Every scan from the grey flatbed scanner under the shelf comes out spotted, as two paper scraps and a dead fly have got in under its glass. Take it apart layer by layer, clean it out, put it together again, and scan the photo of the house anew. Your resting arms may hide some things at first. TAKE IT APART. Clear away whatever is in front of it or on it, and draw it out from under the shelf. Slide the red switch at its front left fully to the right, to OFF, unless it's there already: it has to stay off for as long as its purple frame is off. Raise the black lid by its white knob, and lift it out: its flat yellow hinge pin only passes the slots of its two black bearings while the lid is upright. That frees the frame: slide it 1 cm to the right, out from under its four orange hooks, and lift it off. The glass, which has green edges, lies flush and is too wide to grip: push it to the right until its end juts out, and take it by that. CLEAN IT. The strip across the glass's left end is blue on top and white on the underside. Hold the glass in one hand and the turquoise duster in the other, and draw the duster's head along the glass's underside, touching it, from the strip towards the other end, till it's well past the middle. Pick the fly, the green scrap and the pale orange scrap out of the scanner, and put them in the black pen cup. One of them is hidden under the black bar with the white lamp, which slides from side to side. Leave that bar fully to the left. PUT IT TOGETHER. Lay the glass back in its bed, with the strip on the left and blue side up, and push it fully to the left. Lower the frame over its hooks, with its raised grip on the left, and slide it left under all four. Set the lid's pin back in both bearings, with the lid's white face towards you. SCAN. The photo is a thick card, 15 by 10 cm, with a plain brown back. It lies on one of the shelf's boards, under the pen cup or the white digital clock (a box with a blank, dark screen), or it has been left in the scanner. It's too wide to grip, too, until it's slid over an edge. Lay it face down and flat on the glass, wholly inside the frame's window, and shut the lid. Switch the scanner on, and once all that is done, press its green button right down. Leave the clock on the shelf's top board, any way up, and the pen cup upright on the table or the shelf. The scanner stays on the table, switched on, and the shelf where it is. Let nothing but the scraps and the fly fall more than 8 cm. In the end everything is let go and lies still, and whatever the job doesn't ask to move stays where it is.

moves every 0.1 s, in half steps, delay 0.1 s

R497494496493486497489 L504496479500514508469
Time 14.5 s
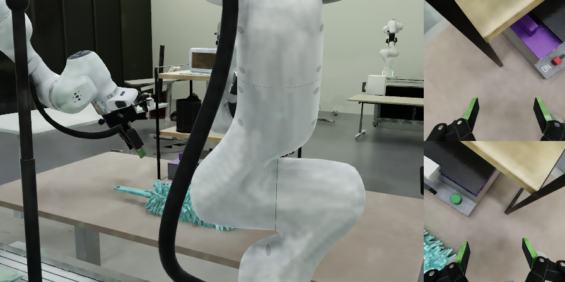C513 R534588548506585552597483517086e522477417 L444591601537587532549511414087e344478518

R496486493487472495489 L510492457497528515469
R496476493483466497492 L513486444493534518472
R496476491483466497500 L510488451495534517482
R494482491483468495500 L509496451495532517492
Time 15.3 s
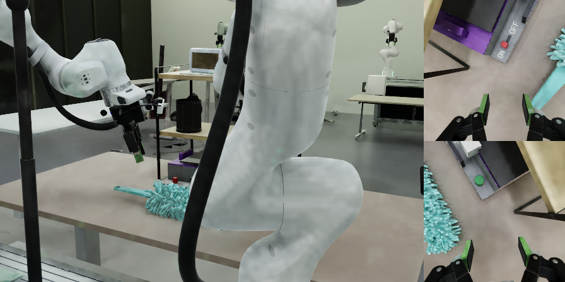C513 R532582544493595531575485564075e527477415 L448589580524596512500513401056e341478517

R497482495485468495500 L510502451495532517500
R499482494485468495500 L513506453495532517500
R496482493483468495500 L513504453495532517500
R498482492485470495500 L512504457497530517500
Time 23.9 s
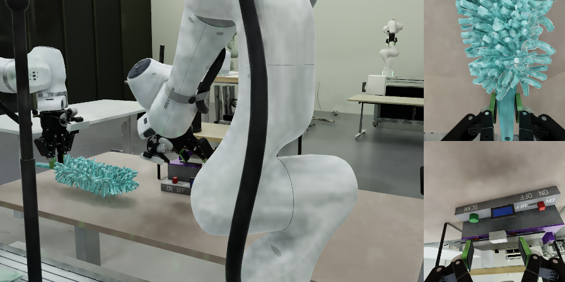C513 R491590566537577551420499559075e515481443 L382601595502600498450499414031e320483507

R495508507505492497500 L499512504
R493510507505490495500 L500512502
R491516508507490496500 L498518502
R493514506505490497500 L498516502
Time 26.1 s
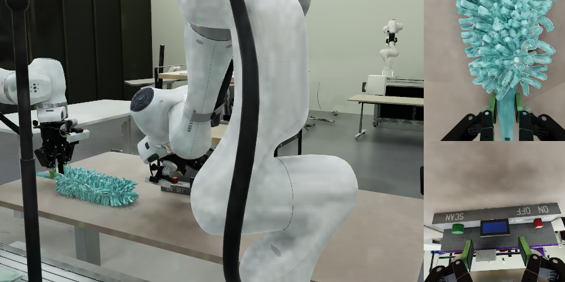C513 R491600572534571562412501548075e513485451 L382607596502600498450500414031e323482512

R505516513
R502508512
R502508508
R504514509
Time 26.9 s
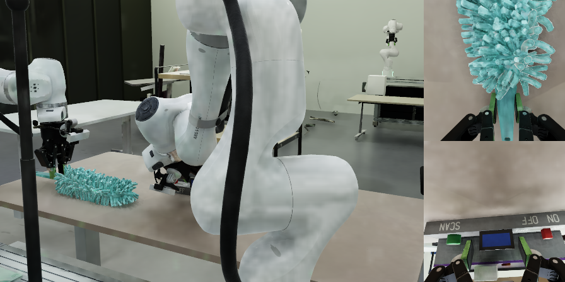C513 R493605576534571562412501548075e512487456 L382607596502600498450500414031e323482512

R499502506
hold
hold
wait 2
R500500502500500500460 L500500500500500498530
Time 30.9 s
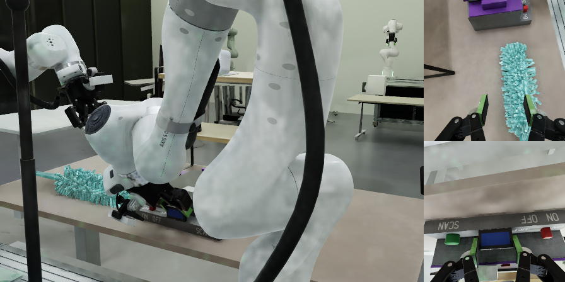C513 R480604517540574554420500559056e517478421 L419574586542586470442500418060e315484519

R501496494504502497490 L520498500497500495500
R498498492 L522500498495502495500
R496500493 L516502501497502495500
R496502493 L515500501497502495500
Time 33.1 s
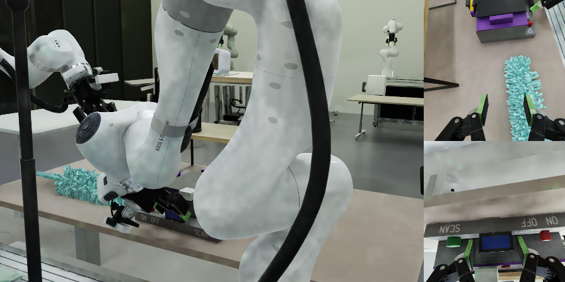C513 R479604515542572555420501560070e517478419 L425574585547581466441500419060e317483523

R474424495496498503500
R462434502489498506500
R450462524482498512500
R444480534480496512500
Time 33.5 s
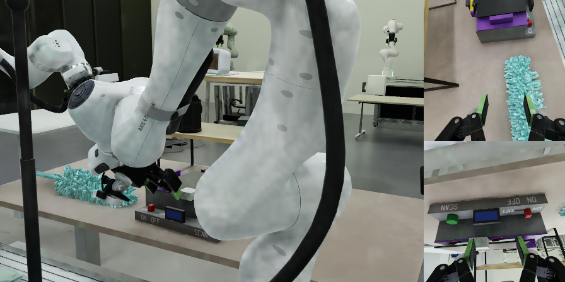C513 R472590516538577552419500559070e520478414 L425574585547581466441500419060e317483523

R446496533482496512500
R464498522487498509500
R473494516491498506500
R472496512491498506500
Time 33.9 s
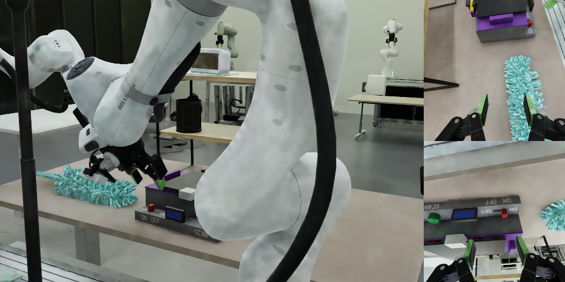C513 R463589521531584545418500557070e518478420 L425574585547581466441500419060e317483523

R469496517489498506500
R477496517491498506500
R484498509493500506500
R485500505
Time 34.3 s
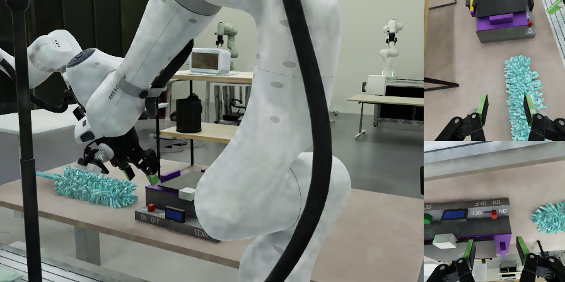C513 R458588524527588540417500556070e516478423 L425574585547581466441500419060e317483523

R485500507496498503500
R487498509495498503500
R487498507495500503500
R487498507496500503500
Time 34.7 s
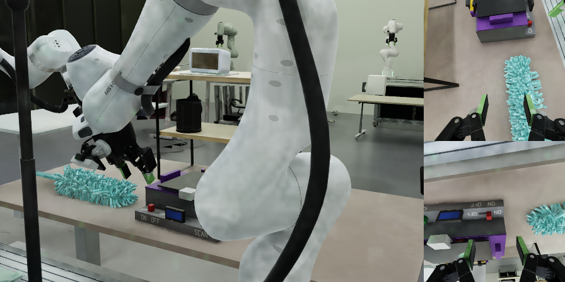C513 R456587526524589537417499556070e515478425 L425574585547581466441500419060e317483523

R492502502
hold
hold
hold
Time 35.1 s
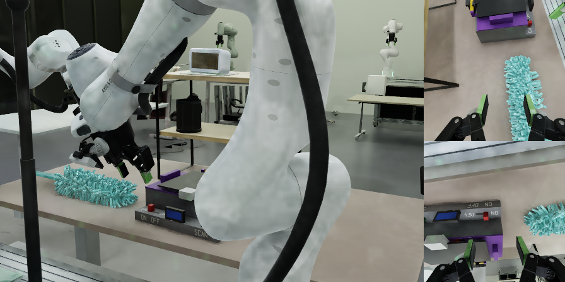C513 R455587527524590537417499556070e515478426 L425574585547581466441500419060e317483523

R500510502498500500460
R501518504498500500460
R501524506500500500460
R502522508500500500460
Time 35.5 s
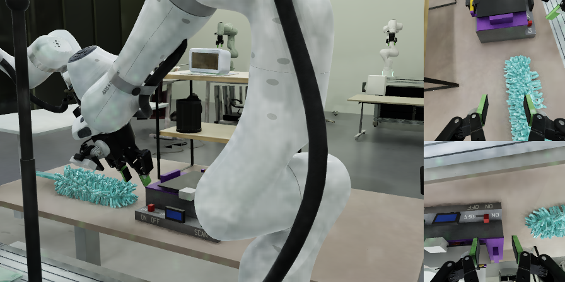C513 R455590527524590536417500556047e514478428 L425574585547581466441500419060e317483523

R502522508502500500460
R502522510500502500463
R502524508502502500473
R502522508500500500483
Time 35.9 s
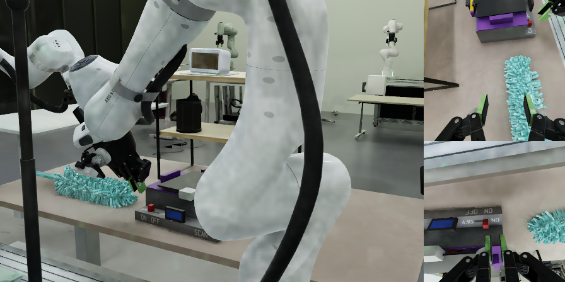C513 R456595528525590535418500557007e512479431 L425574585547581466441500419060e317483523

R504530511502500500492
R509540514
R509546516
R507544517
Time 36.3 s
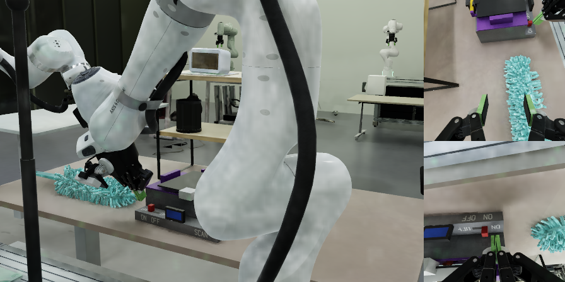C513 R457603530525590536418501557000e511480435 L425574585547581466441500419060e317483523

R511522506
R517506494
R520496486
R523498485
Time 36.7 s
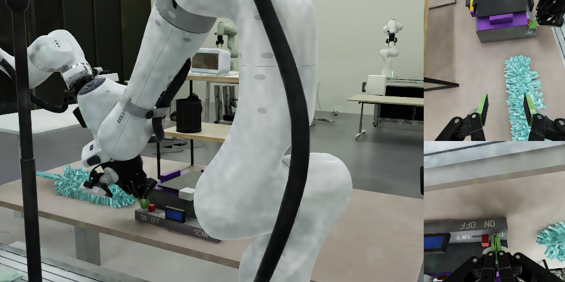C513 R460605530525590536418500557000e510480436 L425574585547581466441500419060e317483523

R524502487
R524502487
R516500491
R509500496
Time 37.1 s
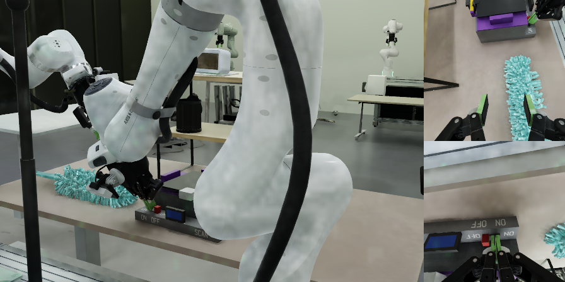C513 R463605527524590536417499556000e513479432 L425574585547581466441500419060e317483523

R496468493
R487432486
R487408476507500494500
R500416467512500489500
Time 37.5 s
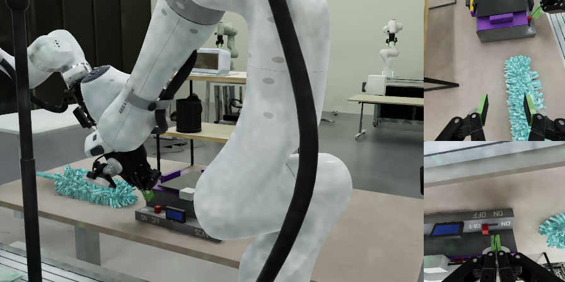C513 R461593525525589538417500556000e515478426 L425574585547581466441500419060e317483523

R525454464521500483500
R542474465529500480500
R552492465534500479500
R551492467534500479500
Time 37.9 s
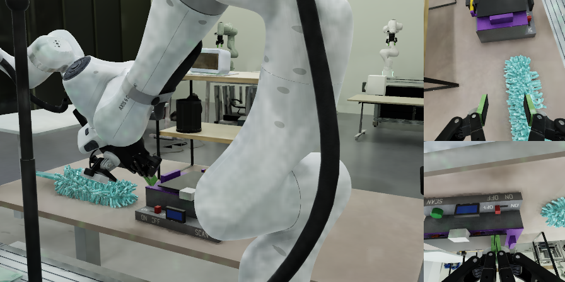C513 R468586518537576553417501556000e520478414 L425574585547581466441500419060e317483523

R529494484520500488500
R523496485516500491500
R526492489518500488500
R533496479522500485500
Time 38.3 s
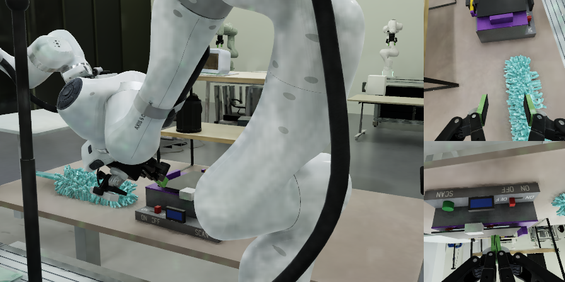C513 R474585514544564564417501556000e521478408 L425574585547581466441500419060e317483523

R518498486513500493500
R513494495509500496500
R513494495509500494500
R516496491511500492500
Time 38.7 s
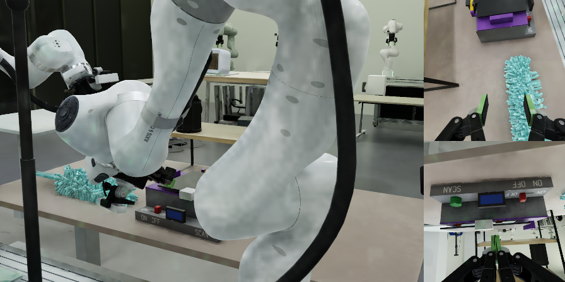C513 R478585511547556568417500556000e522479405 L425574585547581466441500419060e317483523

R512498489511500494500
R513496493509500496500
R513496493509500494500
R513494493509500494500
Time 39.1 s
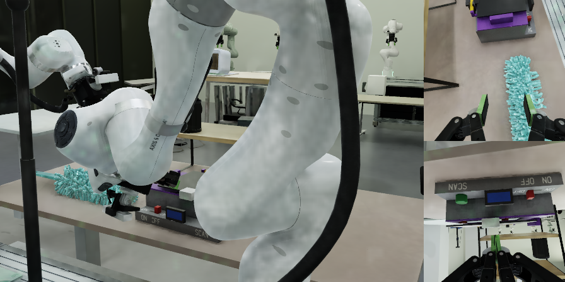C513 R481584509549550571417500556000e522479403 L425574585547581466441500419060e317483523

R507496494507500496500
hold
hold
hold
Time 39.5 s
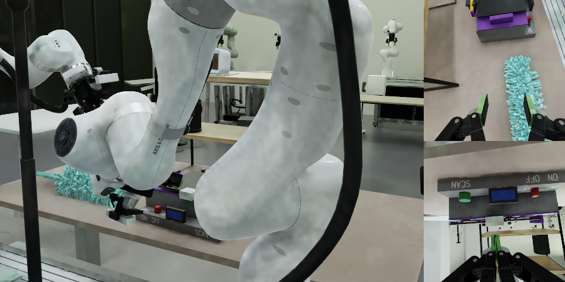C513 R481584509550548573418500557000e522479402 L425574585547581466441500419060e317483523

hold
R503504505502498500540
R506510509500498500540
R510516510500500500540
R509516513500500500540
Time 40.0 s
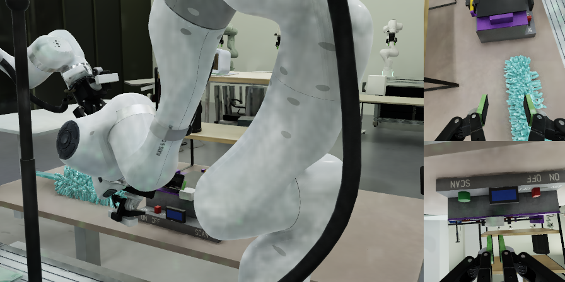C513 R483585510550547573417500556022e521479403 L425574585547581466441500419060e317483523

R507516513500498500534
R507516513500498502524
R509516516500500502515
R509518516498500500506
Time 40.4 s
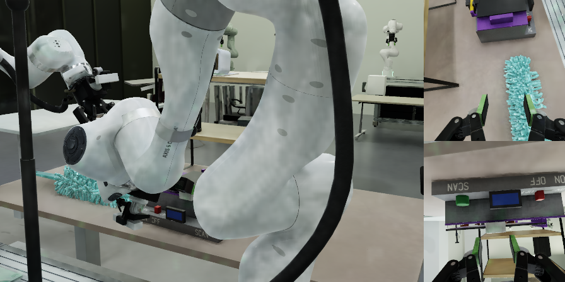C513 R485588512549546574417499556055e520478405 L425574585547581466441500419060e317483523

R507516517
R502510510
R502508508
R504510507
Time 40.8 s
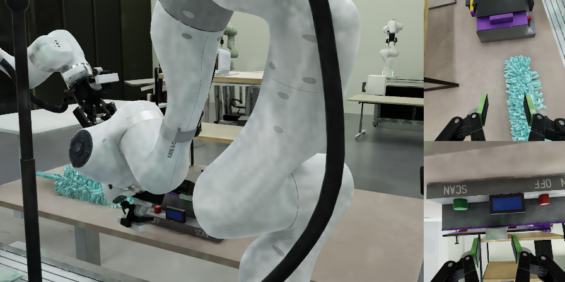C513 R486590514549547573417500556055e519478408 L425574585547581466441500419060e317483523

R506512511
R505512513
R502510512
R501506506
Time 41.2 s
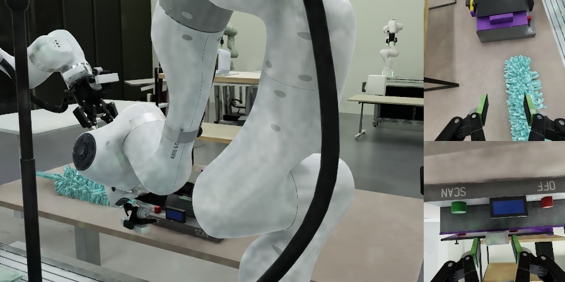C513 R487592516549547573417500556055e518478410 L425574585547581466441500419060e317483523

R500504502
hold
hold
R500502500500500500460
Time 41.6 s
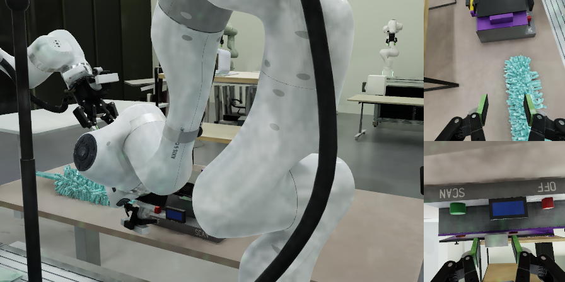C513 R487592516549547573417500556055e517478411 L425574585547581466441500419060e317483523

R500502500500500500460
R500502502500500500460
R498502502500500500460
R500502500500500500463
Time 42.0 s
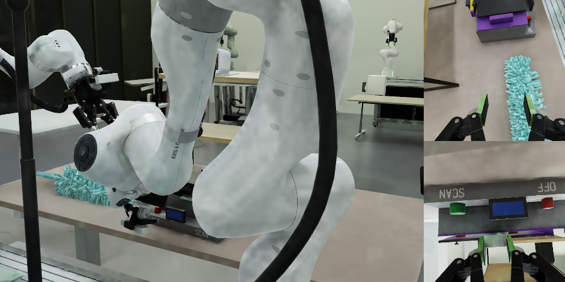C513 R487592516549547573417500556037e517478411 L425574585547581466441500419060e317483523

R500502500500500500463
R500502500500500500463
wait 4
R500476502486500509490
R500452502473500518490
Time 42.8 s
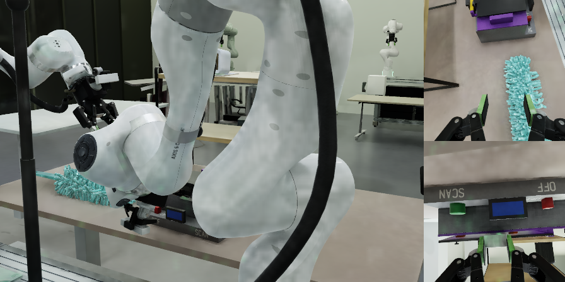C513 R487592516549550572417500556037e520478408 L425574585547581466441500419060e317483523

R506430507466500525490
R510432508467500521490
R511442512467500521490
R511442514466500521490
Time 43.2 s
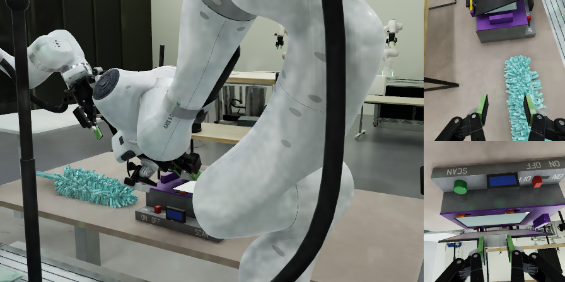C513 R488578519538573557417499556037e530480398 L425574585547581466441500419060e317483523

R516444517466498521490
R517444521466500521490
R519448525466500521490
R520450527466500521490
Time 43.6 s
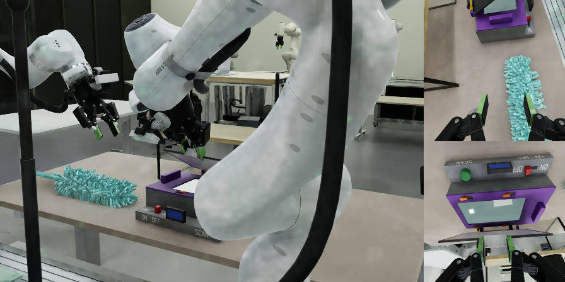C513 R491567523525589538417499556037e536480400 L425574585547581466441500419060e317483523

R520454531466500521490
R521458533466500521490
R524462536466498521490
R524464538466498521490
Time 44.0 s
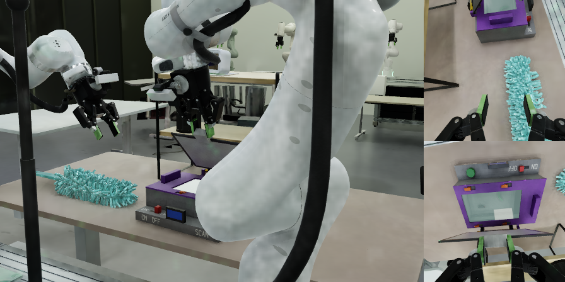C513 R497558531510598516417500556037e535479410 L425574585547581466441500419060e317483523

R525468542466498523490
R525472544466498521490
R528476545466498523490
R528480545466500521490
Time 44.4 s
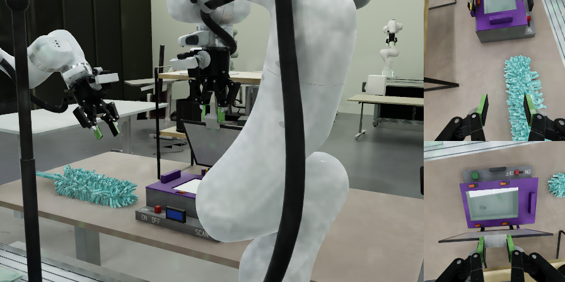C513 R503551540495600492417500556037e528479428 L425574585547581466441500419060e317483523

R528486549466500523490
R528490549466498523490
R528496549466498523490
R523500544469498520490
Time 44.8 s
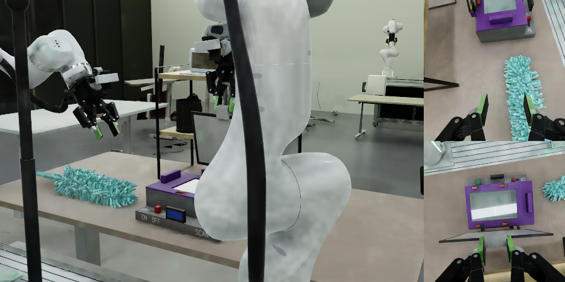C513 R510548549479593469417500556037e520484450 L425574585547581466441500419060e317483523

R515504532478498515490
R503506514491498506490
R496506501
R493496497
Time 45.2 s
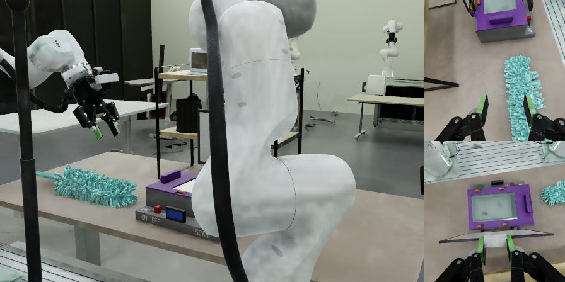C513 R512548554474588461417500556037e517492465 L425574585547581466441500419060e317483523

R494484499
R494474499
R496464499
R496462499
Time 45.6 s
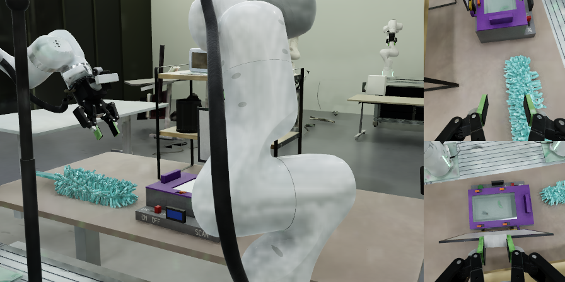C513 R512544554474588461417501556037e517492466 L425574585547581466441500419060e317483523

R494460499
R491474498
R491486498
R493496497
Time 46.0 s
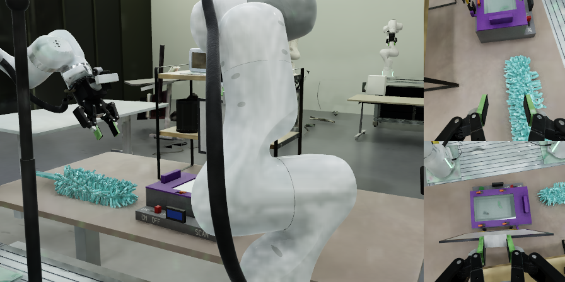C513 R512540554474588461417501556037e518493467 L425574585547581466441500419060e317483523

R493494497
R493492497
R491492498
R493494497
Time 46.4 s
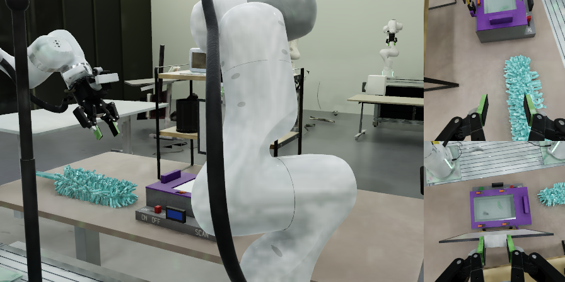C513 R512540554474588461417500556037e518493467 L425574585547581466441500419060e317483523

R497496496
R498498498
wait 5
R490494490514498491490
R479490478527498482490
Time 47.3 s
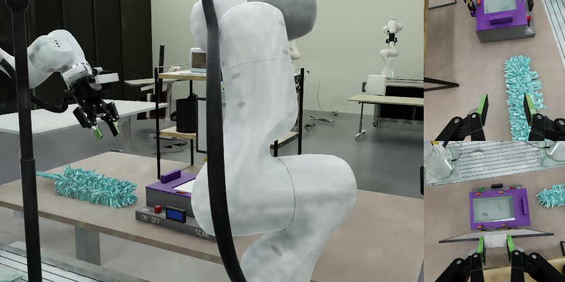C513 R511539554475590463417500556037e518490461 L425574585547581466441500419060e317483523

R469486466534498477490
R473492467533498479490
R482500479533498479490
R477496478534498477490
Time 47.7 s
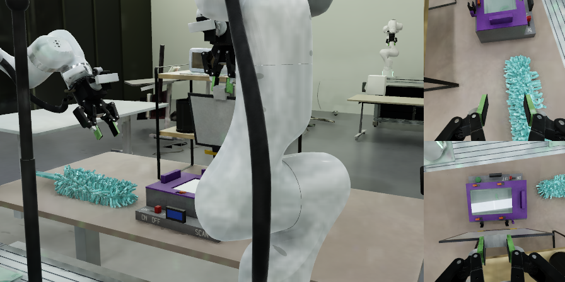C513 R505536548490598486416500554037e522480440 L425574585547581466441500419060e317483523

R480496480534498477490
R483500485534498479490
R489510496533498479490
R490512500534498479490
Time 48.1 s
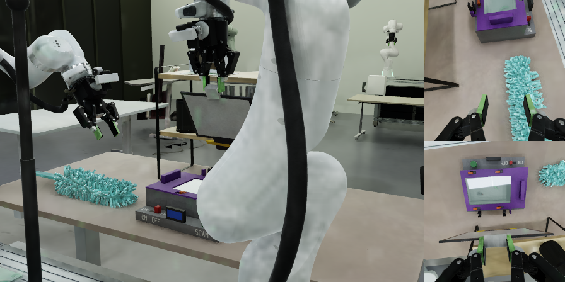C513 R501535544506599509415500553037e530478423 L425574585547581466441500419060e317483523

R491516506534498479490
R496520511534498479490
R502528518534498479490
R503530524534496479490
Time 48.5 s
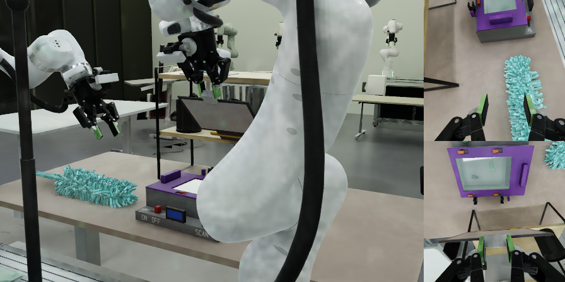C513 R500540546520592533415500552037e533478414 L425574585547581466441500419060e317483523

R504534530535496481490
R509534535535498481490
R513538542534498479490
R513540546534496479490
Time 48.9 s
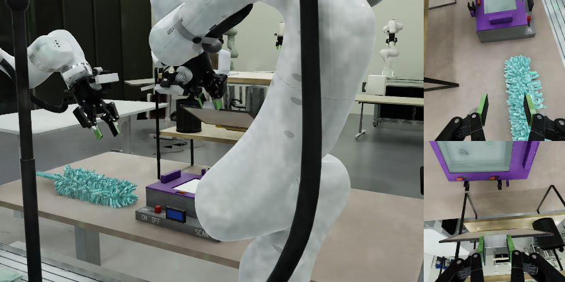C513 R501547552532578553414500551037e532478412 L425574585547581466441500419060e317483523

R517538556531496483490
R524534560526498487490
R526528560520498488490
R523526561518498490490
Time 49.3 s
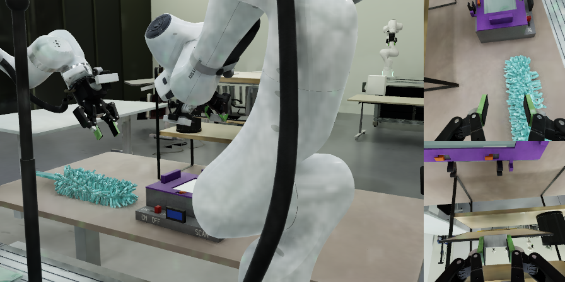C513 R506556563539564567413500550037e527478418 L425574585547581466441500419060e317483523

R524526560516498491490
R527526564516498491490
R513516542511498494490
R509516535507496496490
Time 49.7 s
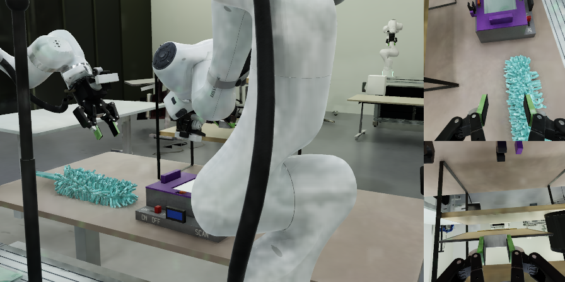C513 R512562574542555573413500550037e523478428 L425574585547581466441500419060e317483523

R512516530507498496490
R518524537507498494490
R511522533505498495490
R502508522506498499490
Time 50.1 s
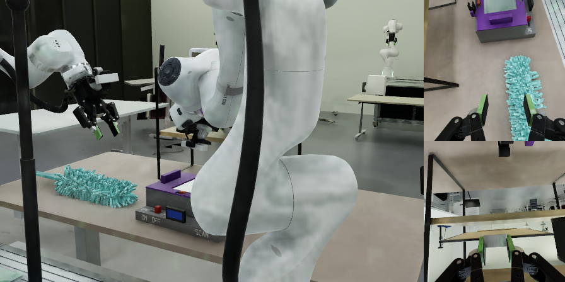C513 R514566579543551575413500550037e521479435 L425574585547581466441500419060e317483523

R503508516
R502512512500498500490
R500514512
R500512510
